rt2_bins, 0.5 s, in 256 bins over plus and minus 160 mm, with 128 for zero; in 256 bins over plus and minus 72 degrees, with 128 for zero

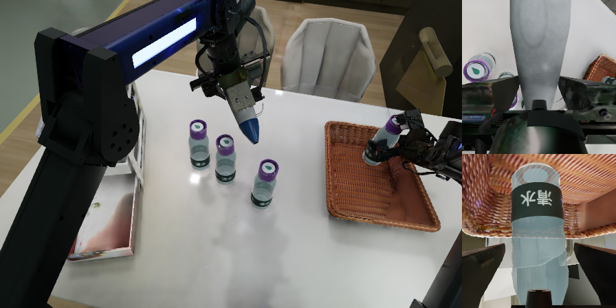R 515 -441 90, 79 28 -54, -31 95 5, 77. L 501 -21 261, 27 -23 -94, 28 -91 30, 54. Camera -2 -8 693, 60 -1 -80, 2 -100 3

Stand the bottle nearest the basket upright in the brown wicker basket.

0 128 128 128 128 128 128 17 127 128 128 128 129 128 213
